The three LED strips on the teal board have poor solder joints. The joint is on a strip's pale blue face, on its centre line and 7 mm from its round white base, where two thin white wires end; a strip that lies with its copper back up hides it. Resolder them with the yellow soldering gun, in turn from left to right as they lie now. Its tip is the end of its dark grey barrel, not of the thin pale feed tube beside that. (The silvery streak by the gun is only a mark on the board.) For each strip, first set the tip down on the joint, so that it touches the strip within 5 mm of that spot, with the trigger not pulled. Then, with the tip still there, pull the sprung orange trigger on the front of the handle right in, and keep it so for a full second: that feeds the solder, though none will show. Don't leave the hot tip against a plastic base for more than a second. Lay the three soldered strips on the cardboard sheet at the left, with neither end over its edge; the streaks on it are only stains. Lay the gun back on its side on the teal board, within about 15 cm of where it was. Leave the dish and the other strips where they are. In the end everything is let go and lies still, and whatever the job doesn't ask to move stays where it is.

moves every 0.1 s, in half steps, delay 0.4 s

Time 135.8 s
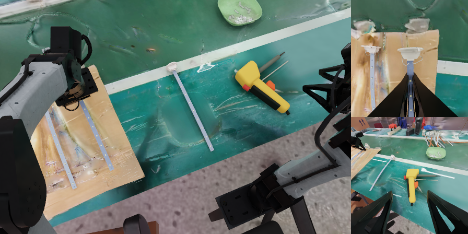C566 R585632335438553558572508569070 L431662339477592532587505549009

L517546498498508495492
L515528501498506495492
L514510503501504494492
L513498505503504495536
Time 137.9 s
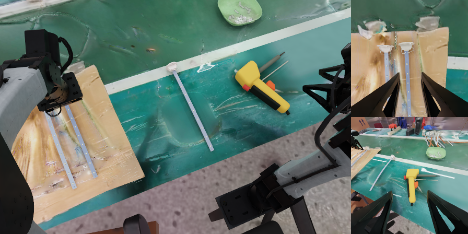C566 R585632335438553558572508569070 L435658337481592533591503542043

L626472543516490504500
L626478540514488503500
L629478542516490504500
L631474543519490503500
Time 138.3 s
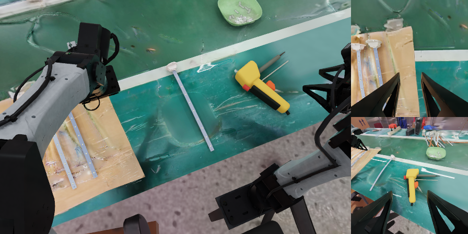C566 R585632335438553558572508569070 L459654341482590540593502537043

L632474541519490503500
L632474541520490501500
L626478540520492501500
L620482537520492501500
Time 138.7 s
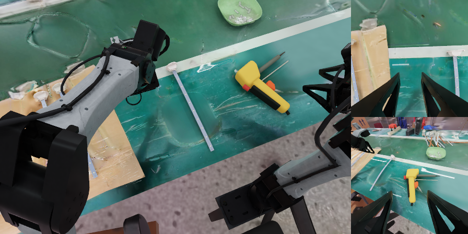C566 R585632335438553558572508569070 L481655346480588543593504536043

L585502528515492501500
L553522520513492500500
L523524512509492500500
L509516514510492498500
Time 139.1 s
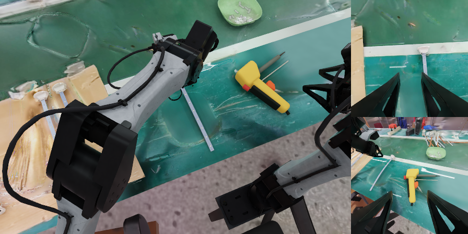C566 R585632335438553558572508569070 L503656351478585547594504535043

L504500509508494497500
L501498503504494500500
hold
hold
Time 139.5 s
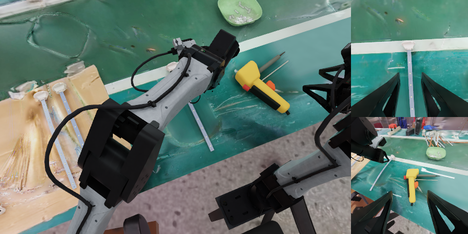C566 R585632335438553558572508569070 L510662353478584550593503536043

hold
hold
hold
hold
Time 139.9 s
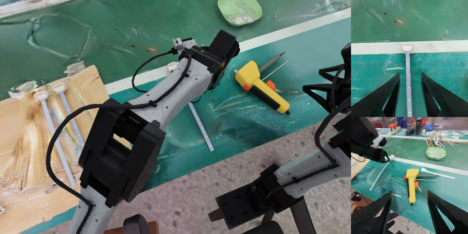C566 R585632335438553558572508569070 L510662354478583551593502537043

L504494502
L504494502
L505492503
L507492504
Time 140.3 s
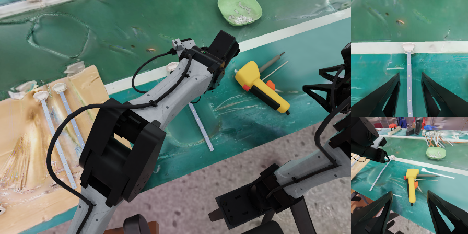C566 R585632335438553558572508569070 L509662353476583550592503539043

L500508513
L493520521
L492528525503500499500
L489528521
L485524521
L487518520
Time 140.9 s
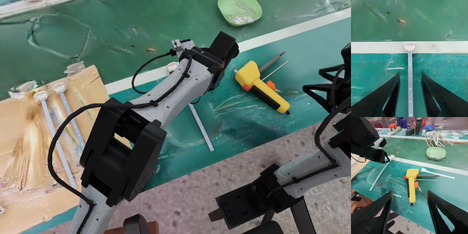C566 R585632335438553558572508569070 L510664354476583551592502539043

L488514519
L492514516
L494512517
L494512517
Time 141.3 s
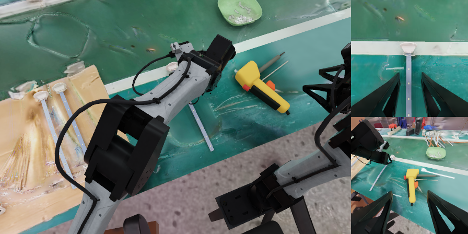C566 R585632335438553558572508569070 L508668356475583551591502541043

L494510517
L494502515
L497498514
L498494512
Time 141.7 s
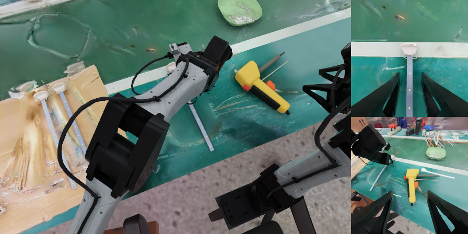C566 R585632335438553558572508569070 L507671357475583550591503541043

L501494512
L501494512
L501494512
L501494512
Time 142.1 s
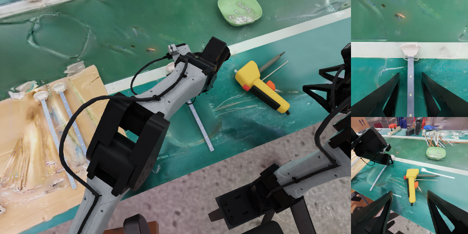C566 R585632335438553558572508569070 L507672358474583550591504541043

L501494512
L501494512
L502496510
L503496508
L503496506
L504496505
L504496505
L505496503
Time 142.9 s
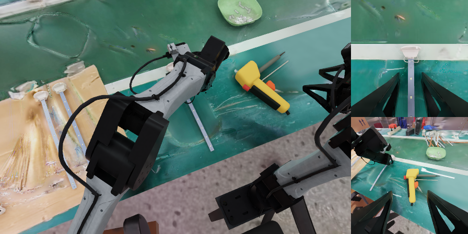C566 R585632335438553558572508569070 L506672359475582551592504540043

L505496503
L505496503
L505496503
L505496503
L505496503
L504496502
L504496502
hold
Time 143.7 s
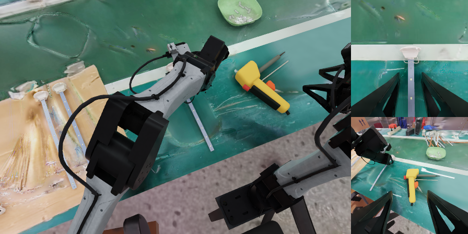C566 R585632335438553558572508569070 L506672359475582551592504540043

hold
hold
hold
L500500500500500500460
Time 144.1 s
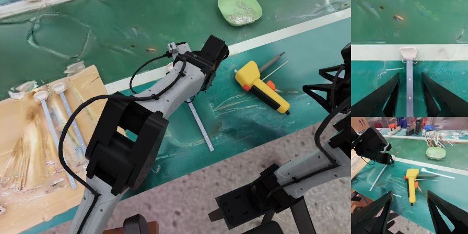C566 R585632335438553558572508569070 L507672359476583551592502539043

L498500499500500500460
L498500499500500500480
L498500499500500500492
L498500499500498500492
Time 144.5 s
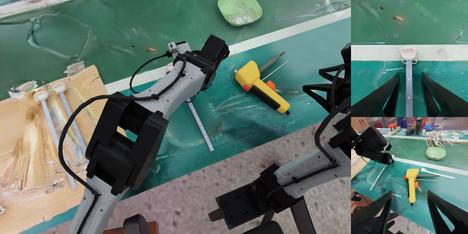C566 R585632335438553558572508569070 L507672359476583551592502539020

L498500499500500500492
hold
hold
L498468499
